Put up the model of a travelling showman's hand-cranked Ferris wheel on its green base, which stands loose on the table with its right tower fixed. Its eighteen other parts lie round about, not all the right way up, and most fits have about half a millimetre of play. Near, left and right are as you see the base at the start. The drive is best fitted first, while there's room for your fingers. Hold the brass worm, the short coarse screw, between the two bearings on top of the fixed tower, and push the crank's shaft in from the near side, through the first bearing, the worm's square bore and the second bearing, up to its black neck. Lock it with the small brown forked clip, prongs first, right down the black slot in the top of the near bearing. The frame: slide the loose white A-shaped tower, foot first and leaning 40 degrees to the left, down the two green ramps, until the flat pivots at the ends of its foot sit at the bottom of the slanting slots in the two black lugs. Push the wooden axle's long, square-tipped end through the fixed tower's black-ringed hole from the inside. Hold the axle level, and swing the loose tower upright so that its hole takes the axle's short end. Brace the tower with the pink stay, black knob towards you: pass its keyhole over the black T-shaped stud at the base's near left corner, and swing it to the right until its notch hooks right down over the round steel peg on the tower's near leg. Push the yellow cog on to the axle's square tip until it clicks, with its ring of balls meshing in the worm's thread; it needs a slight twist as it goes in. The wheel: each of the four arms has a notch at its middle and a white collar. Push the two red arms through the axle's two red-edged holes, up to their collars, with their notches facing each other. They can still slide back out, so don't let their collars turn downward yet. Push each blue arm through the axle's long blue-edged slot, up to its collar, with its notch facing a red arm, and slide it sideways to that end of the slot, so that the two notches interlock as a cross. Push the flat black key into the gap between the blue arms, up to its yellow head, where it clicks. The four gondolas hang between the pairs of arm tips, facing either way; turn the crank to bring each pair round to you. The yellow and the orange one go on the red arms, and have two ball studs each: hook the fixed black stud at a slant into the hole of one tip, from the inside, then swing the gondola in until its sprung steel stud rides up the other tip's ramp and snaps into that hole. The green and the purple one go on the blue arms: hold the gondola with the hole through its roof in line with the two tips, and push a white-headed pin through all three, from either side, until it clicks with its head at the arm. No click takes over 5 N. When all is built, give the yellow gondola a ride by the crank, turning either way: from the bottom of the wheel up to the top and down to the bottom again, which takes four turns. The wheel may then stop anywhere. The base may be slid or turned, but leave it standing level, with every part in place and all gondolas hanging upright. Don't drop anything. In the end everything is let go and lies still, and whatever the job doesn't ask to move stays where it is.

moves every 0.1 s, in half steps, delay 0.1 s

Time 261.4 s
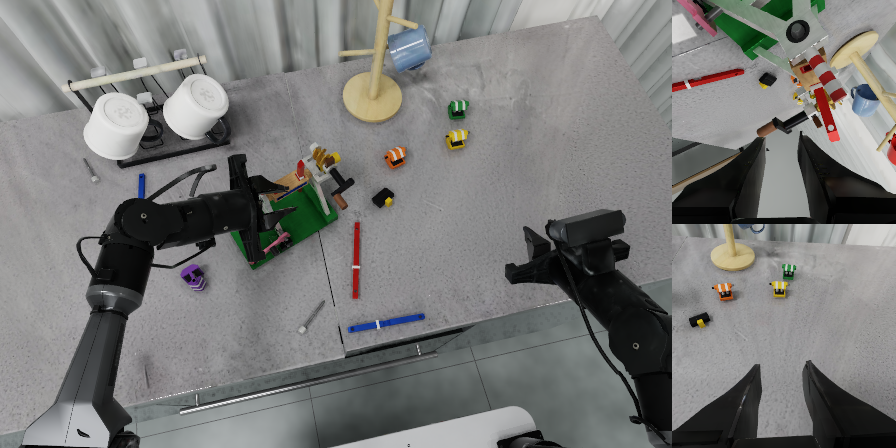C567 R573648311484559579597495524032 L480650322571555545482453586024

R494496523504506516500 L531512467520534538500
R494496521504506516500 L529514467520534538500
R494496521504506516500 L529516469520534538500
R494496517503504514500 L527516469520532538500
R495494513503502510500 L527516471520532538500
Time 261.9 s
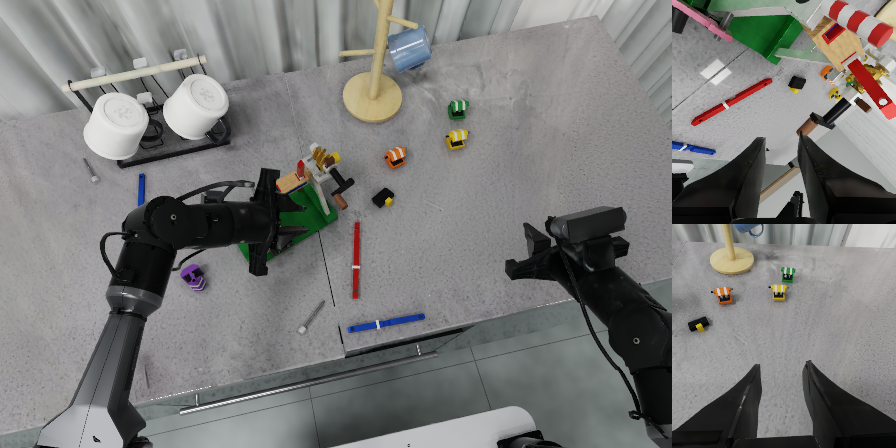C567 R573648313483558580597497523032 L486654316565568535515444581024

R497494506503502506500 L528518473520532538500
R498496502 L526518473520534538500
L526520475520534538500
L524524478520532540500
L524526480520532540500
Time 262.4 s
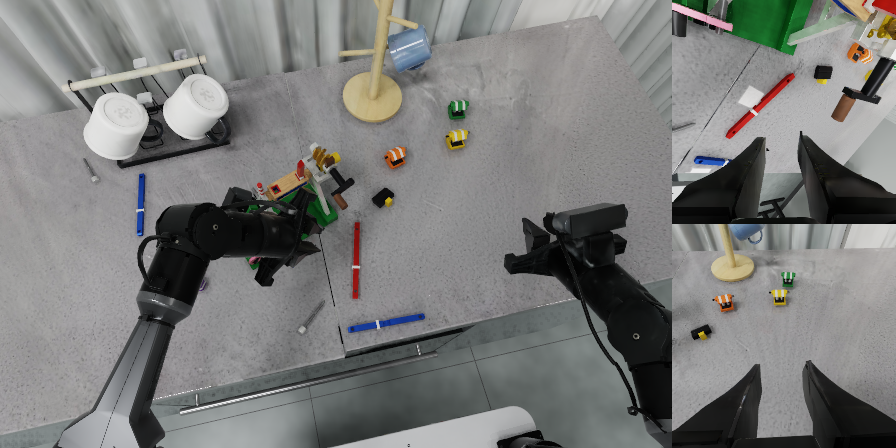C567 R573648314483557581598500521032 L491658309555579528546444568024

L522528480522532540500
L520530482522534540500
L520532482522534542500
L519534484522532542500
L519536484522532542500
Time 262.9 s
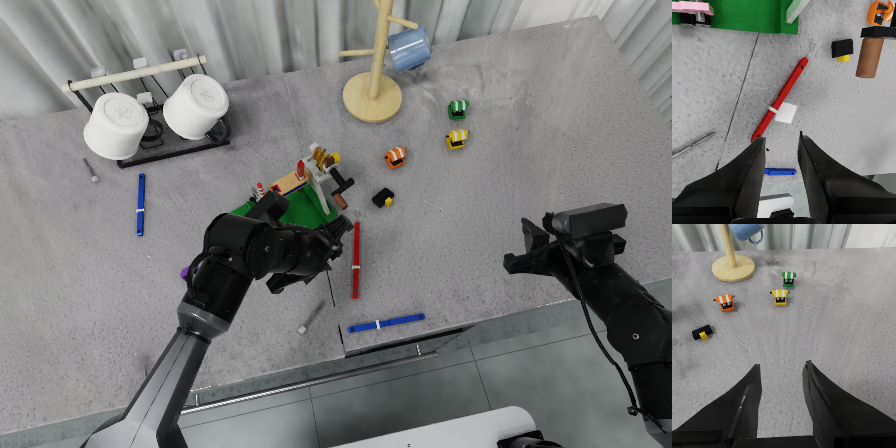C567 R573648314482557581598500521032 L497663304541588526573452549024

L517540486522532544500
L515542489524534544500
L515542492524534544500
L516544494524534544500
L514542499524532542500
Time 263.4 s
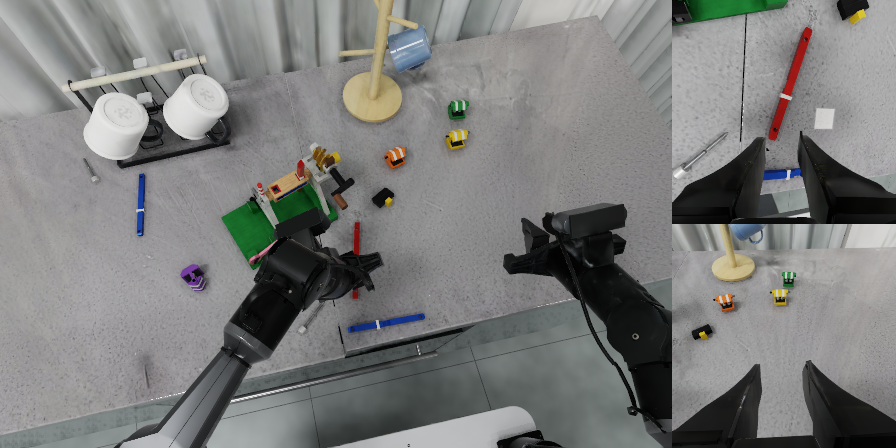C567 R573648314482557580598500521032 L502670297525593527591468526024

L510540501524530538500
L507536505521526534500
L499526512518518524500
L497522514516516523500
L497520514516516523500
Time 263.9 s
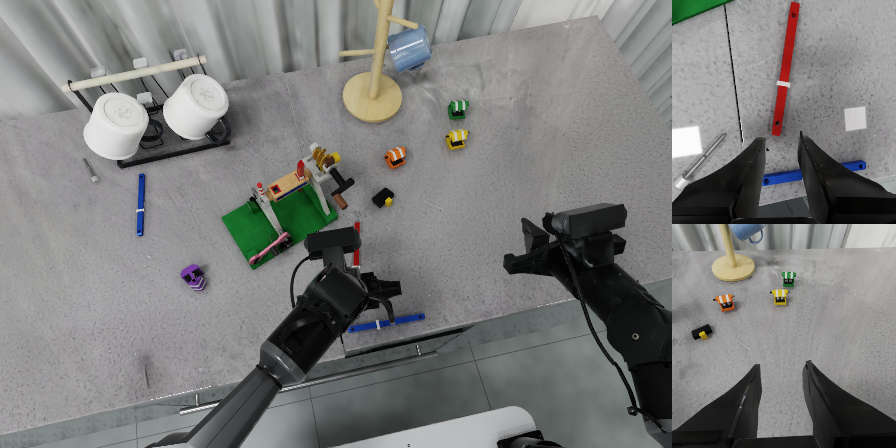C567 R573648314482557580598500521032 L505675294514594531598482511024

L499522512516518525500
L499522512516518525500
L499524512516520525500
L497520514516518523500
L496516517516514519500
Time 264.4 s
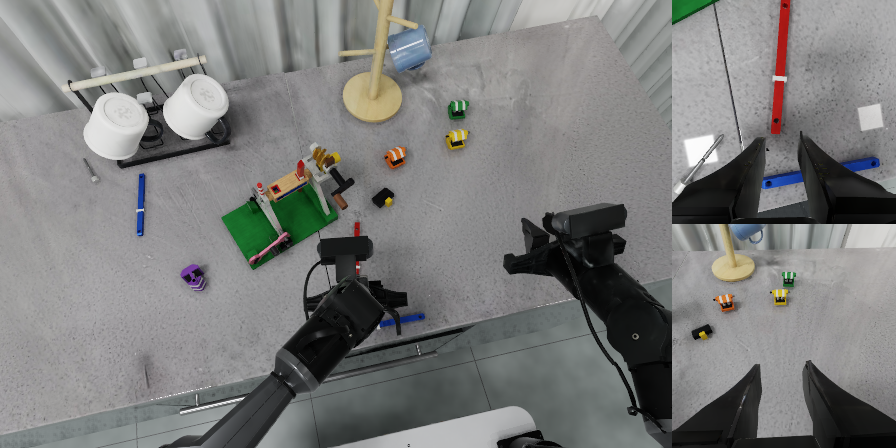C567 R573648314482557580598500521032 L507678293509594533599490503024

L492512519513512515500
L492508519513510513500
L490506519511508513500
L490506519511508513500
L490504519511508513500
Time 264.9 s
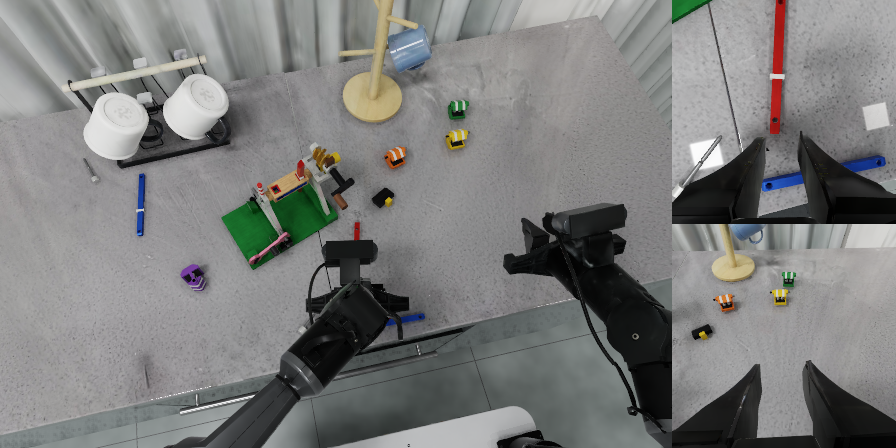C567 R573648314482557580598500521032 L507679293507594535600492501024

L492504517511508511500
L493502513509506507500
L497502506504502504500
L498500504
hold
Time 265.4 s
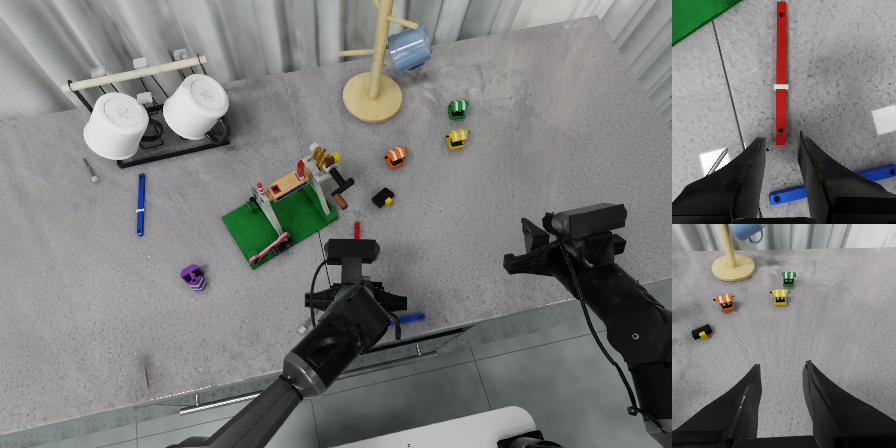C567 R573648314482557580598500521032 L506679295504592539600497497024

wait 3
L500510504
L501522506
L501530508
L499534508
L497530508
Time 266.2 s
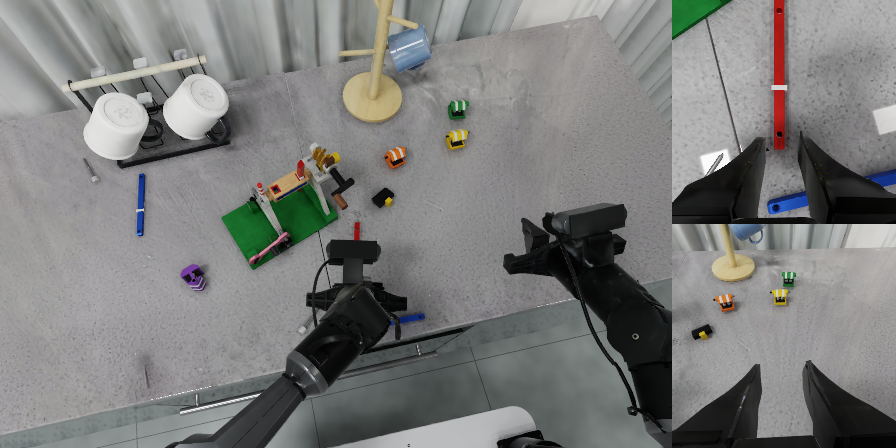C567 R573648314482557580598500521032 L506682295504592539600497496024

L497518508
L495514507
L495516507
L495518507
L495520509
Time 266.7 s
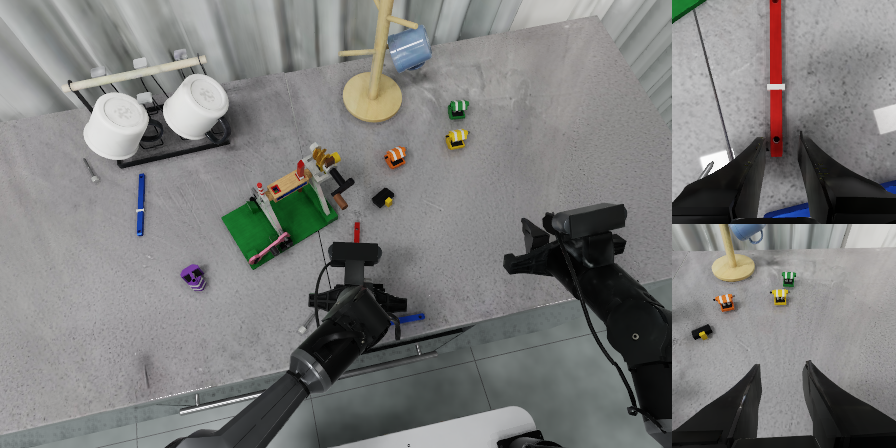C567 R573648314482557580598500521032 L507686296505592539600497495024

L495516507
L494510505
L492506505
L492502503
L492502503
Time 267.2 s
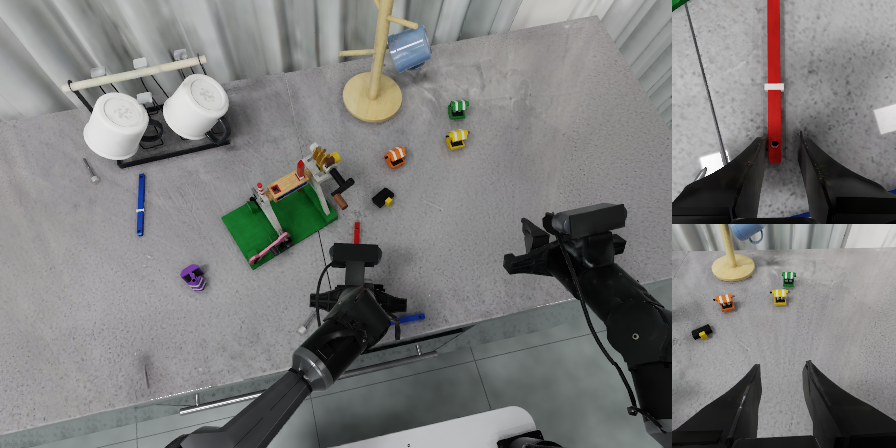C567 R573648314482557580598500521032 L507688296504592539600497495024

L492502503
L494502503
hold
hold
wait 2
L500498500500502502475
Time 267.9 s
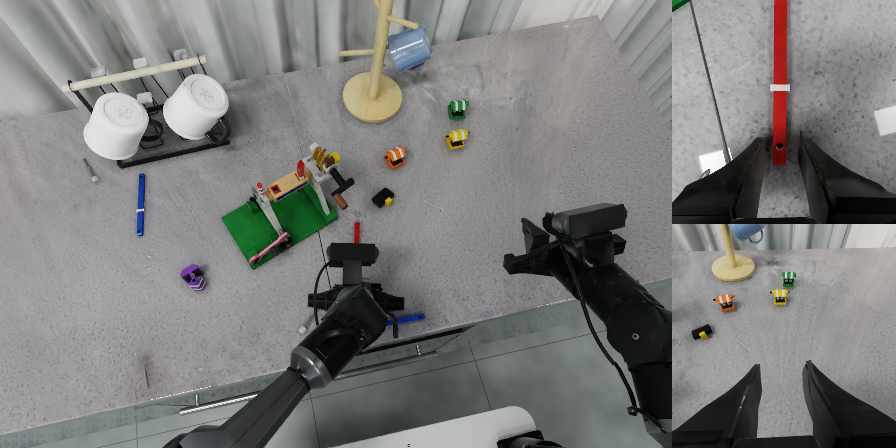C567 R573648314482557580598500521032 L506689297504592539600497497024

L500498500500502502475
L500498500500500500489
L500498500500500500491
L500498500500502502491
L500498500500502502491
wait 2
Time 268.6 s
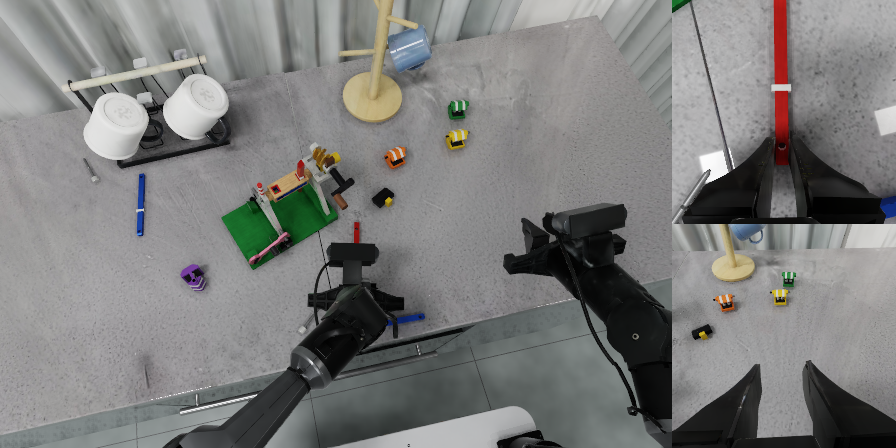C567 R573648314482557580598500521032 L506689297504592539600497496009

hold
hold
L498476498500498500491
L496454496
L482442480495490492491
L468434463490482485491
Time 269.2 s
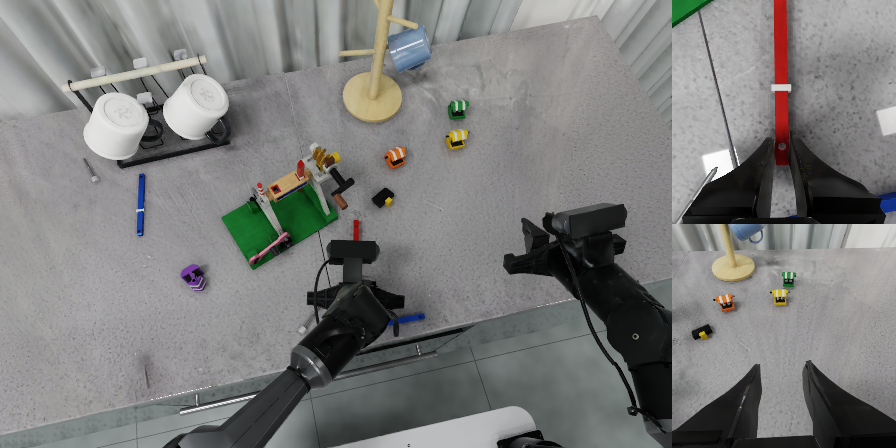C567 R573648314482557580598500521032 L505686297503592538600498497009

L457432452488472475491
L451440447487466469491
L466466459490474477491
L472468464490474475491
L473464466489470471491
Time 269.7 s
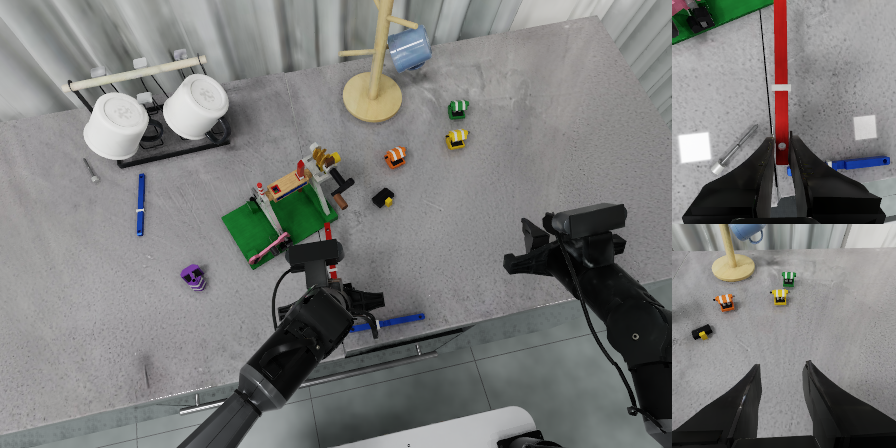C567 R573648314482557580598500521032 L497673290509593536598485513009

L471454469491466465491
L469448473492464463491
L476446480492464461491
L481448486492464461491
L485446491494464458491
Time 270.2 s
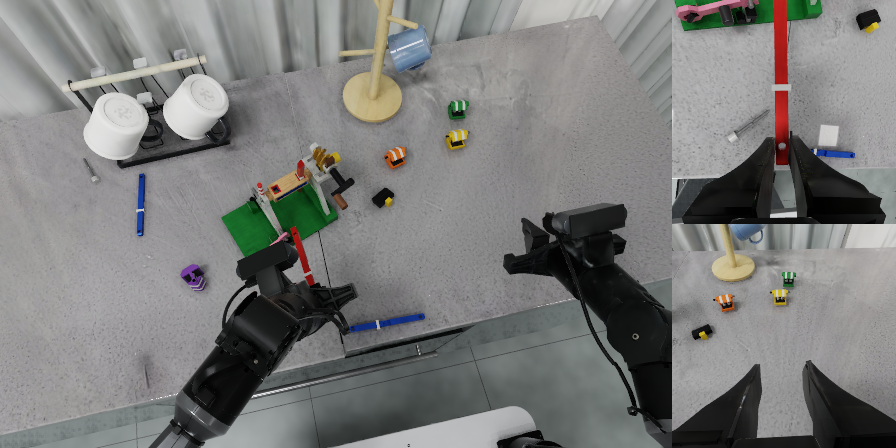C567 R573648314482557580598500521032 L490661286520591537588466535009

L490446497494466458491
L492444503494466456491
L497442508496466456491
L502434516498468454491
L504428524499468452491
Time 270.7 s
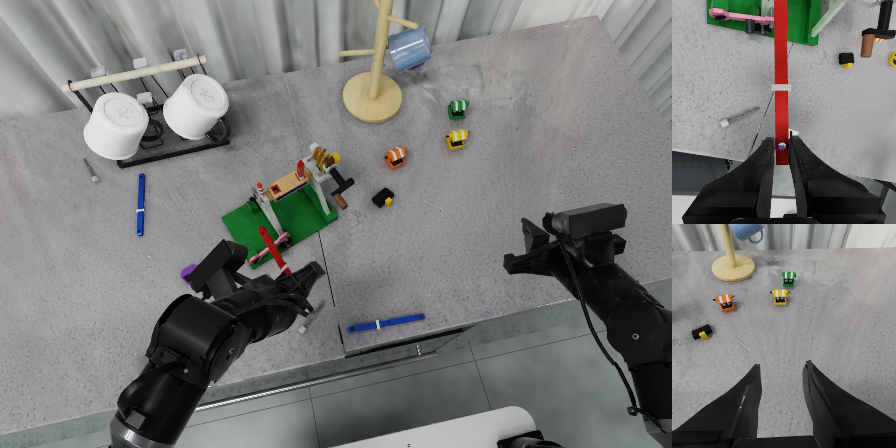C567 R573648314482557580598500521032 L484649286531585542567449554009

L507424529499470450491
L507424533499470450491
L510422537499472448491
L512422543499472448491
L515424549499474446491
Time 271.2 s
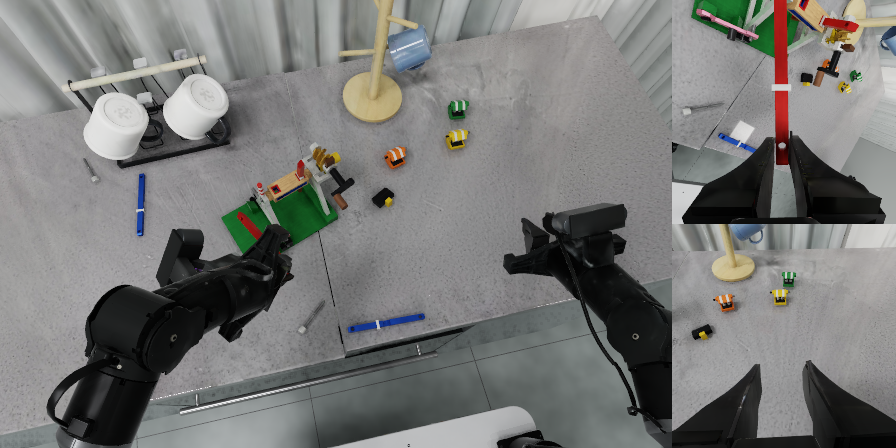C567 R573648314482557580598500521032 L482635292542575551539434565009

L515428555497474444491
L516436561494476442491
L516436565492478442491
L517440567492480440491
L517442569492482438491
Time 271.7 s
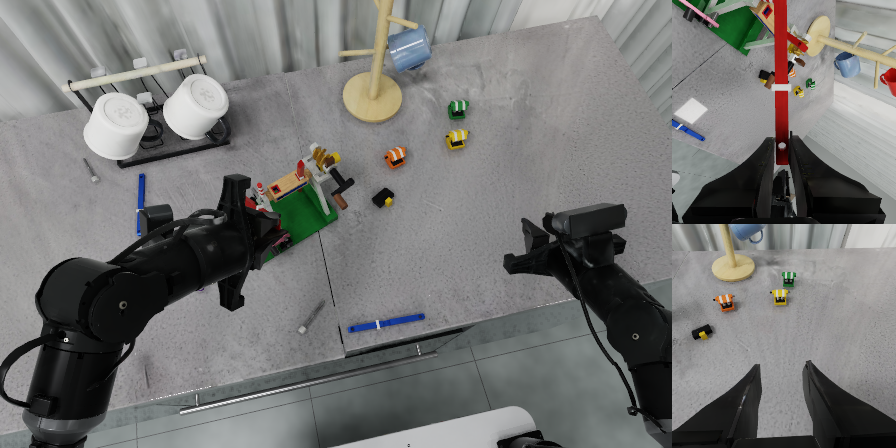C567 R573648314482557580598500521032 L480621302551562559507429570009

L517448567490482439491
L517450569488484439491
L514458565486484437491
L512464561484486437491
L509476555480488438491
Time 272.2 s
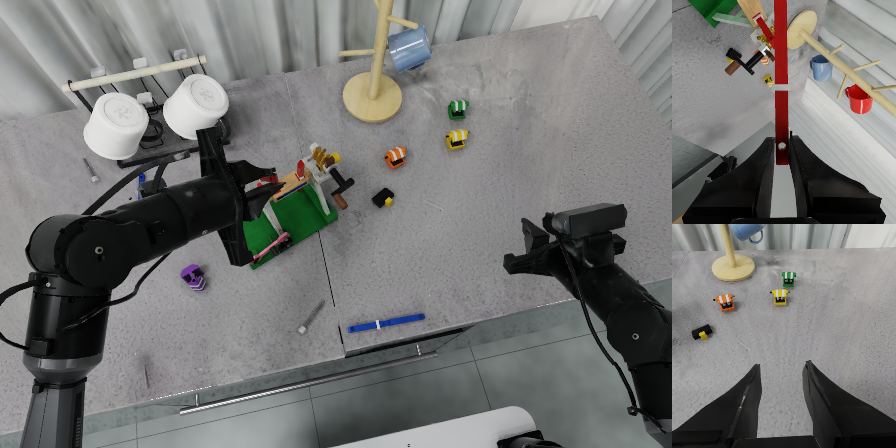C567 R573648314482557580598500521032 L480616314560552562477437574009

L507480552478488438491
L504490544476488440491
L504494538474488440491
L505498530477488448491
L506502524479490454491
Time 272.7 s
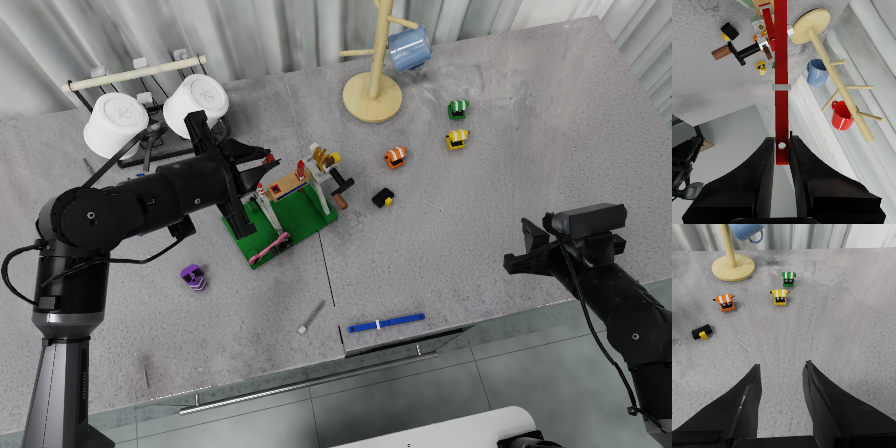C567 R573648314482557580598500521032 L478619322566545559456459580009

L506500522484492459491
L508502517485494465491
L511508515487496469491
L512514517487496473491
L512520517488496475491
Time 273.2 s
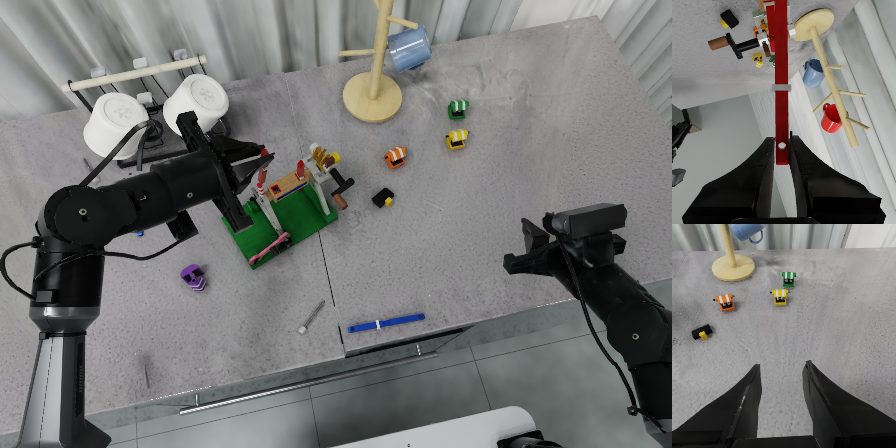C567 R573648314482557580598500521032 L476619324568541561449468580009

L511526515488498477491
L511532515488500479491
L513508513494498478491
L515484509500498478491
L515474507502498478491
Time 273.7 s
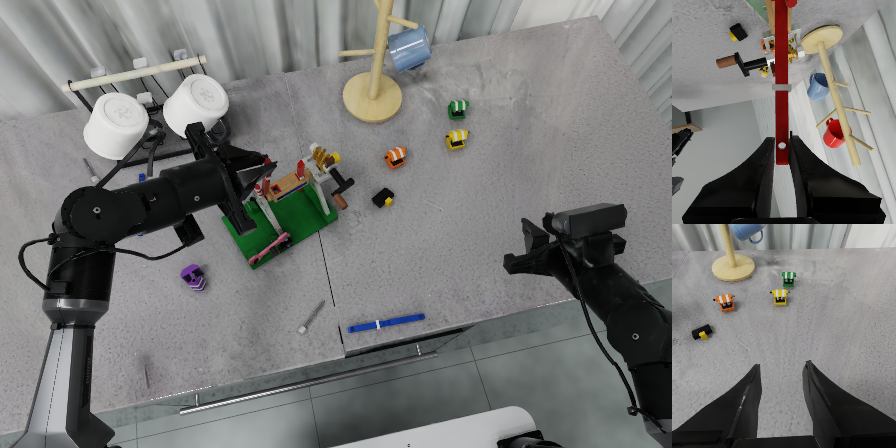C567 R573648314482557580598500521032 L476627325568544558448473581009

L513474507502498478491
L515472507502498478491
L515472507500498478491
L513474505500498480491
L510478503500498484491
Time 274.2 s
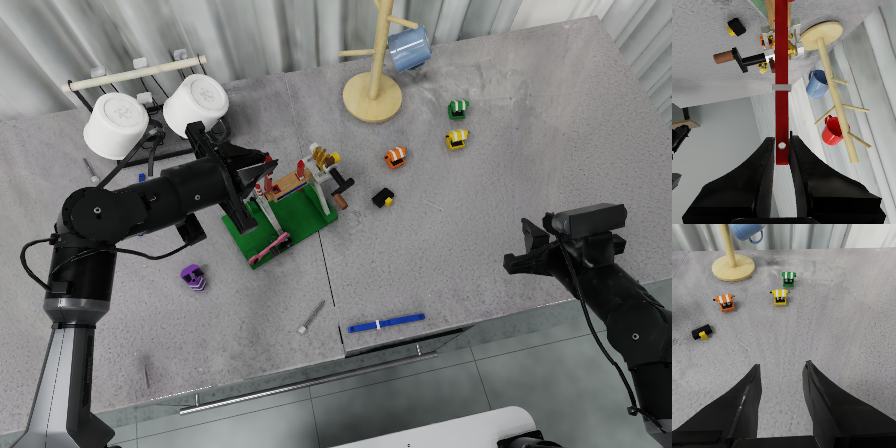C567 R573648314482557580598500521032 L476626326569542559447474581009

L508484501499498488491
L506490499499500492491
L504496498
hold
hold
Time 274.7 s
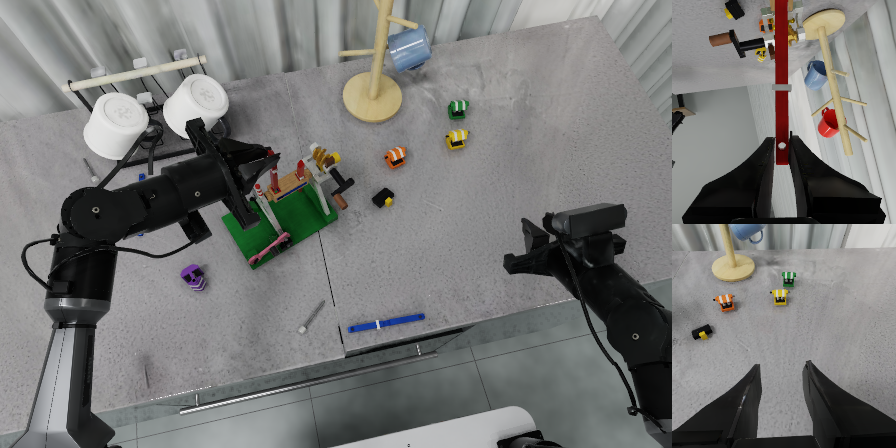C567 R573648314482557580598500521032 L477624326571537559445478580009

hold
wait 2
L500504500
L498510502
L498510502
L498510502
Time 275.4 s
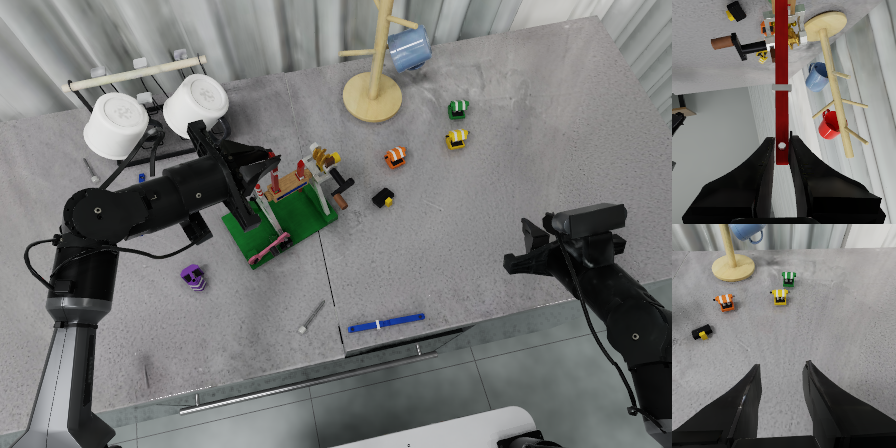C567 R573648314482557580598500521032 L477625326572538559445478581009

L500512502
L500510502504500502491
L500504500
hold
L500494496
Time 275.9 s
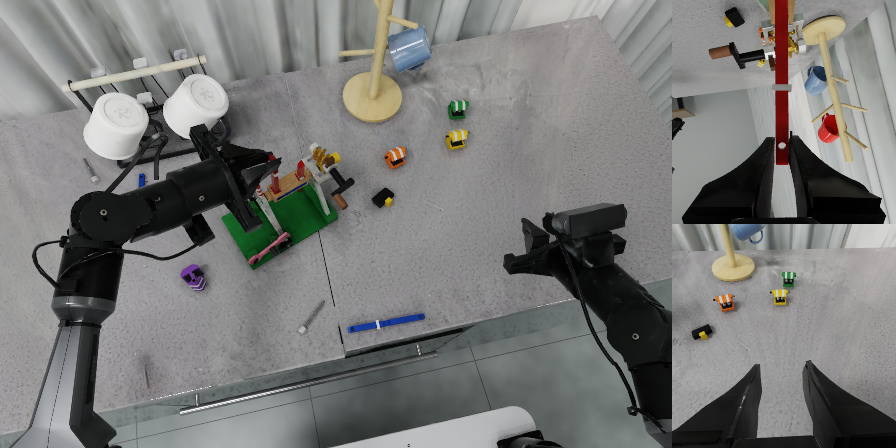C567 R573648314482557580598500521032 L477628327571537560445478580009

L502492496
L502492496
L502492496
L502494496
L500494496
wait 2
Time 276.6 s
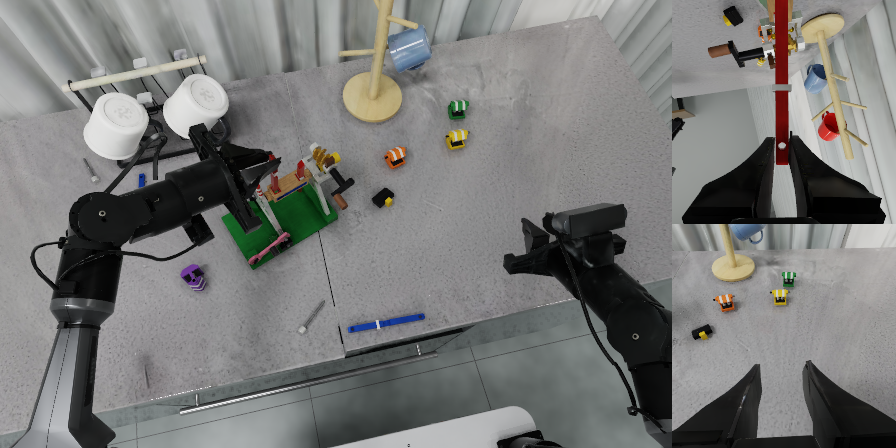C567 R573648314482557580598500521032 L477627327571537560445476580009

hold
hold
hold
L502500500
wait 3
L500502500
L500506502
L500508502
L500512502
L498516504
L496520504
L497520506
L497516506
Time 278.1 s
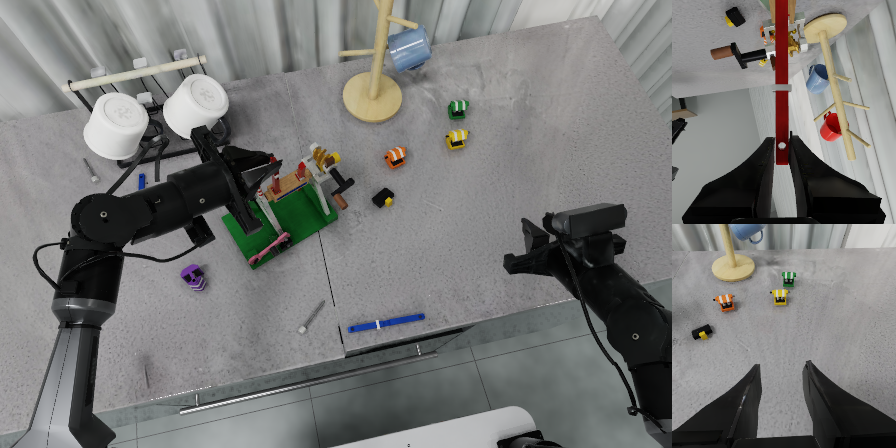C567 R573648314482557580598500521032 L477628326572537559446476581009

L497512506
L497510506
L499510506
L498508504
L498508504
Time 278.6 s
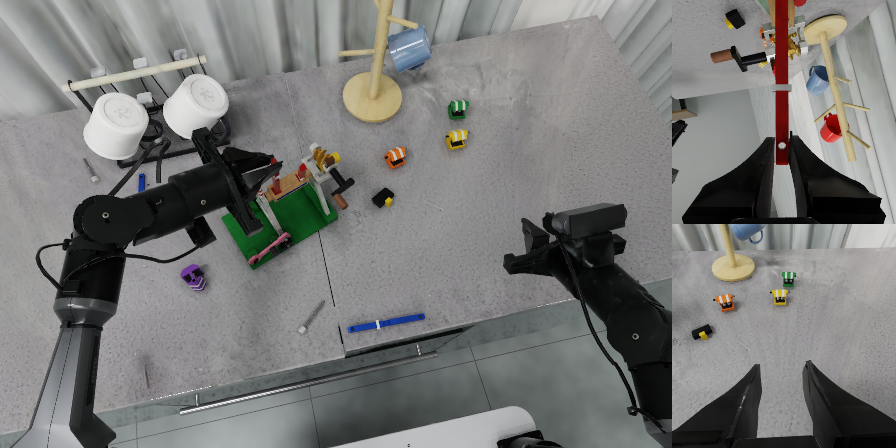C567 R573648314482557580598500521032 L477629327572537559446476580009

L498506504
L500504502
hold
hold
hold
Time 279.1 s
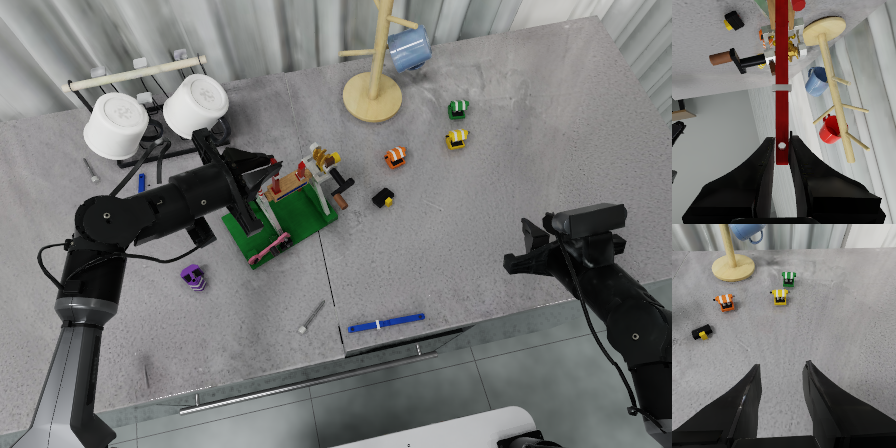C567 R573648314482557580598500521032 L477630327571537560445476580009

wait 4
L502504498500500502491
L502510496503500506491
L503514494505500508491
L501514494505500506491
L501506494504500504491
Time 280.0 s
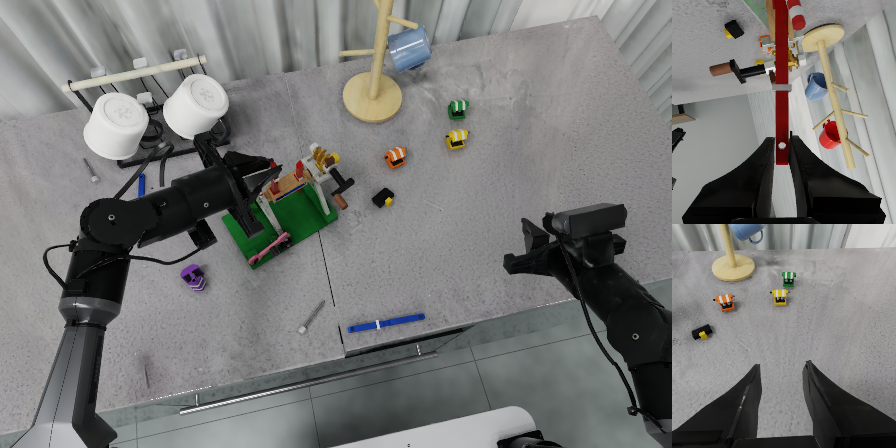C567 R573648314482557581598500521032 L477633327570538560445475580009

L502508496
L502506498
L500508498
L500510498
L500514500
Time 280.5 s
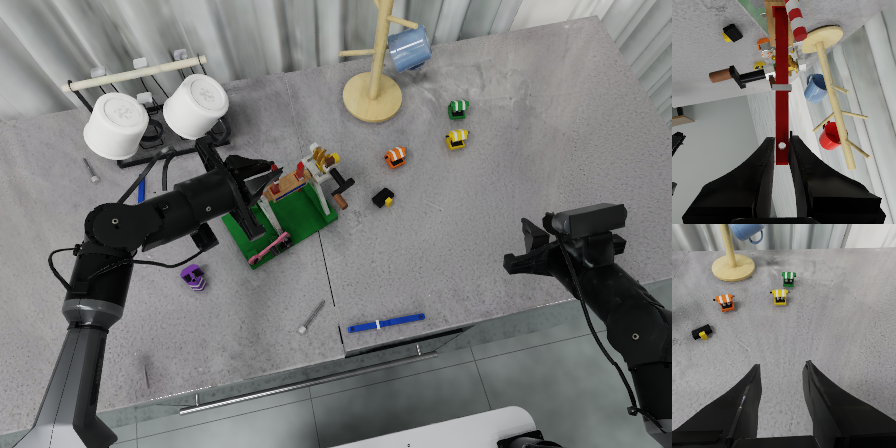C567 R573648314482557581598500521032 L477635327570537561445474579009

L500510498
L498512500
L498514500
L498518502
L500516500
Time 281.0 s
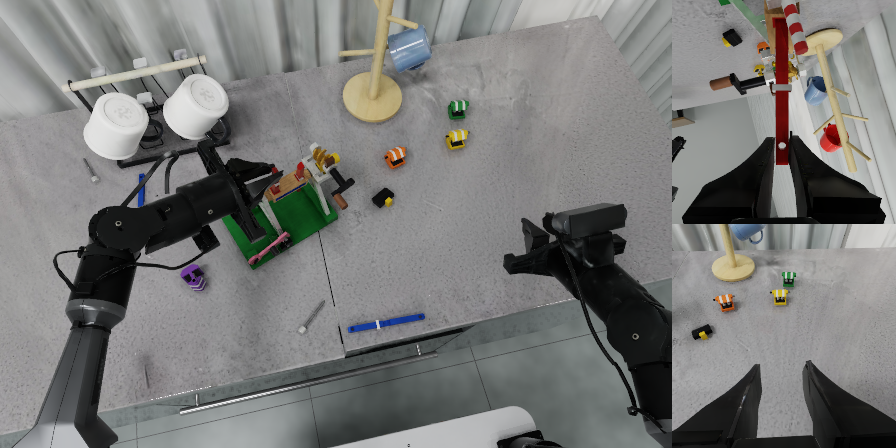C567 R573648314482557581598500521032 L476637328570537561445473579009

L500516502
L500518502
L500520502
L500516500
L498516500
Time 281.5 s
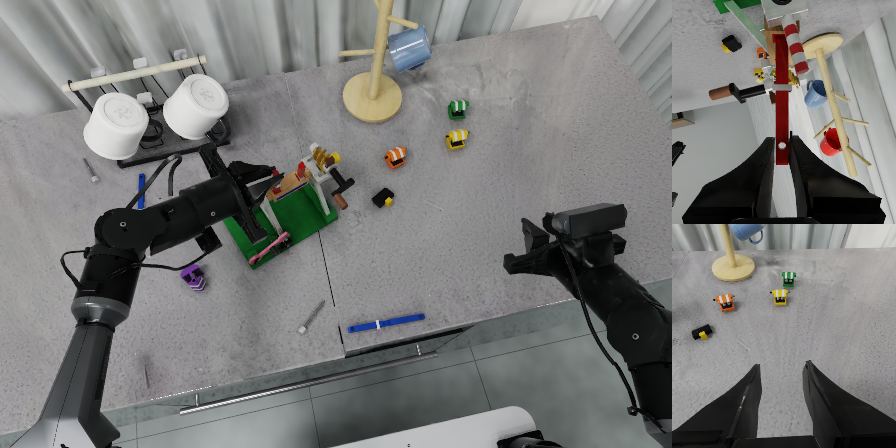C567 R573648314482557581598500521032 L476640329570537561445473579009

L498518500
L498520500
L498516500
L498516500
L498518500
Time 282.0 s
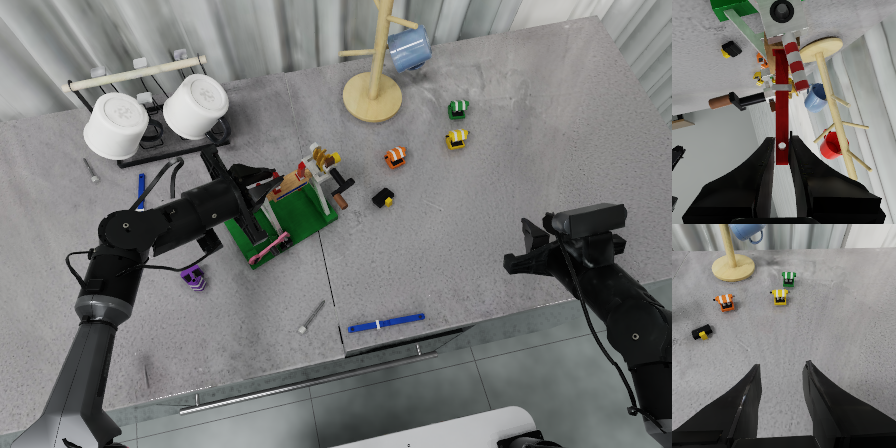C567 R573648314482557581598500521032 L476643329570537561445473579009

L498522500
L498518500
L498520500
L500518500
L500518500
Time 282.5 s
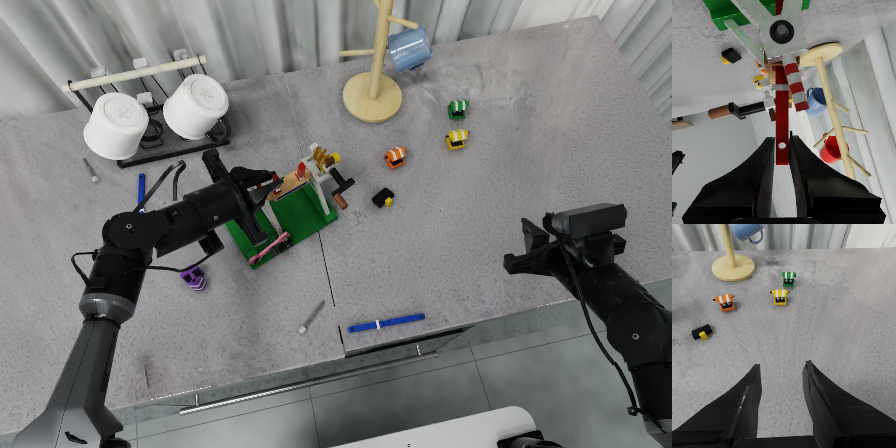C567 R573648314482557581598500521032 L475646330569537561445473579009

L500514498
L500514498
L498518498
L500500500500500500491
hold
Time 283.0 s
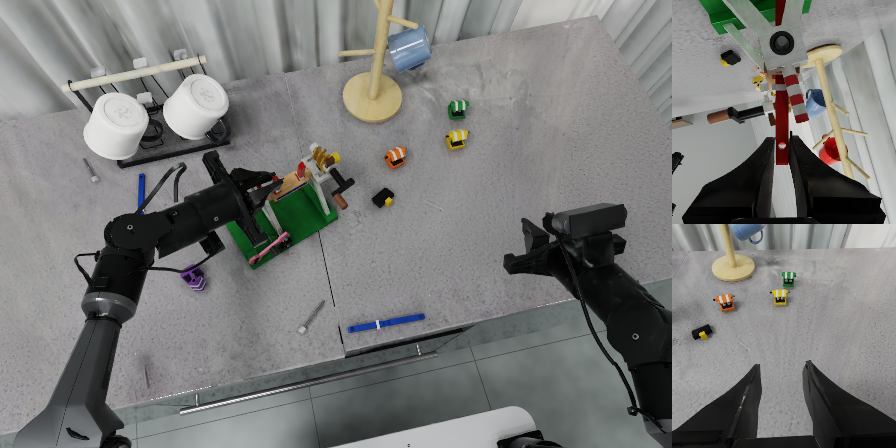C567 R573648314482557581598500521032 L475647330570536562444473579009

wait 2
L496506502
L492510505500498504491
L498518500496500504491
L501524494494504503491
L500520498496502502491
L496516500498500504491
L496524502
L494530503
L494534503
L494534503
L494532503494500505491
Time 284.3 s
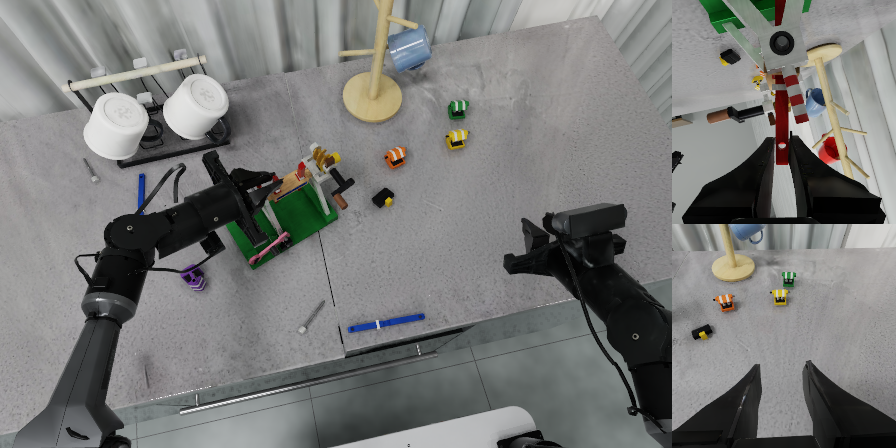C567 R573648314482557581598500521032 L475647330570536562444473579009

L496522502496500502491
L498512502
L498514502
L498514502
L498514502
L500514502
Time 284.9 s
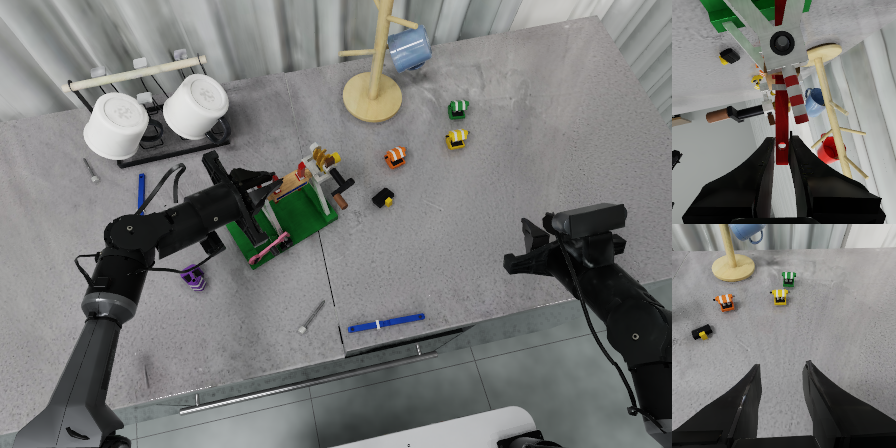C567 R573648314482557581598500521032 L475647330570535562444474578009

L498514500
L498514500
L498514500
L498514500
L498514500500504502491
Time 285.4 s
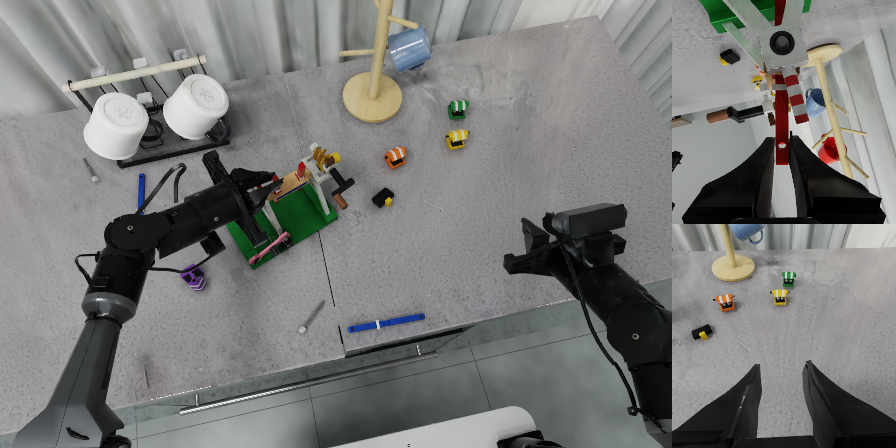C567 R573648314482557581598500521032 L475647330570536562444474578009

L496516500502506504491
L497524494498508504491
L501530490494508503491
L497524494494504501491
L496520498496502500491
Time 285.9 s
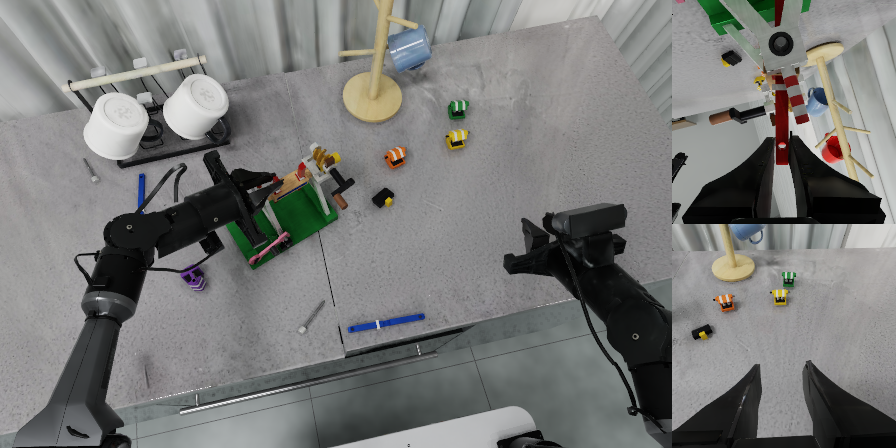C567 R573648314482557581598500521032 L475648330571536561446472579009

L494530501
L492536501
L494536501
L494534501
L494530499
L498514498498502500491
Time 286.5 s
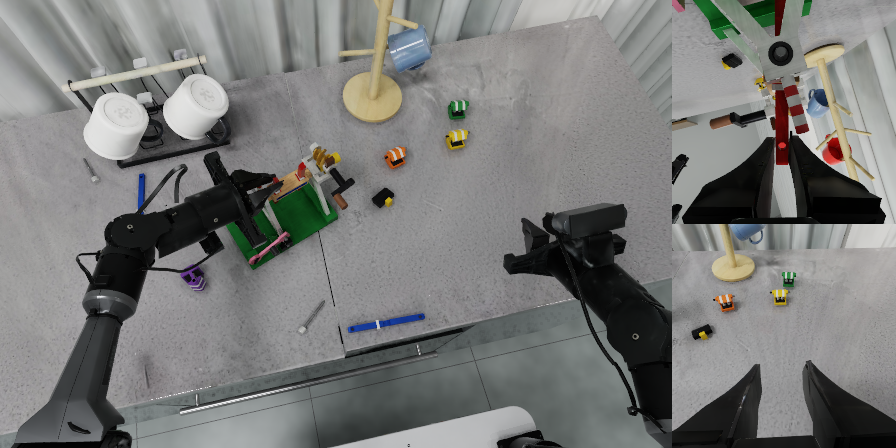C567 R573648314482557581598500521032 L475649330571536561446472580009

L502500496500502498491
hold
L502504496
L502502498
L502502496
L502504496
L502502496
L502504498
L502502498
R470496503493494507495 L502502498500502498516
R440492504487488511495 L502502498498500498516
R418492504481484516500 L502502496498500498512
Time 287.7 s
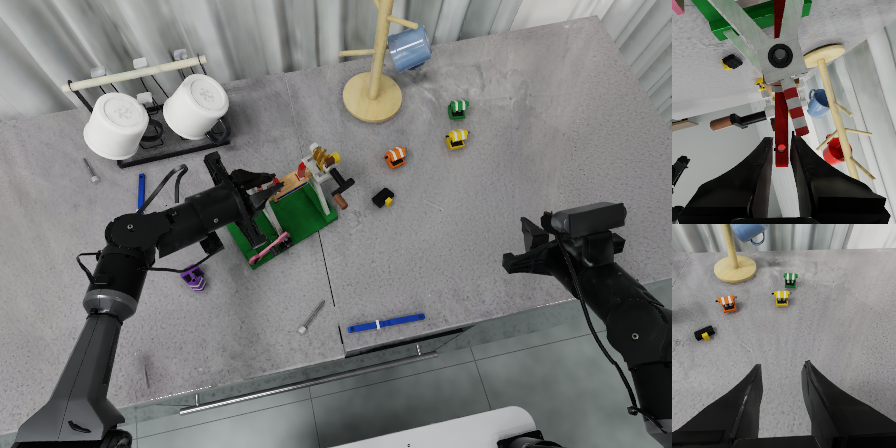C567 R570646315480557580597502523030 L475650331571536560447471580018

R442500502483490512500 L503486494
R440506504483488510500 L490480483
R433506509481486512500 L479474474
R417506512479484514500 L470468465502502498500
R440508508485490510500 L483470470
